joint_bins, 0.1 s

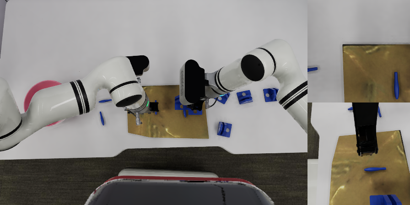R joints 39 112 -110 -62 52 71 -60, 316 -54 98, 0 35 -94, 100 0 0, 19. L joints -58 -109 146 67 -55 -66 -70, 283 74 78, 3 -4 -100, 7 -100 4, 17. Camera 143 7 861, 21 5 -98, 1 -100 -5

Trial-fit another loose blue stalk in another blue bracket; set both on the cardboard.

134 136 128 147 128 116 122 0 142 142 129 144 131 127 121 87
